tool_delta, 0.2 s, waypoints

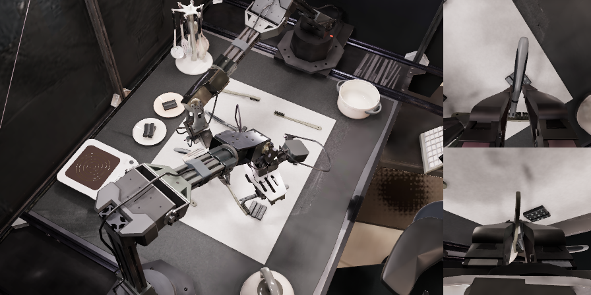R 14 924 521, 37 77 -53, 87 -8 48, 4. L 100 904 480, 11 99 0, 43 -5 -90, 11. Camera 989, 0 83 56, 100 0 0

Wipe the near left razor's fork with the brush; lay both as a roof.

R522480479507501500496 L494512501498499501489
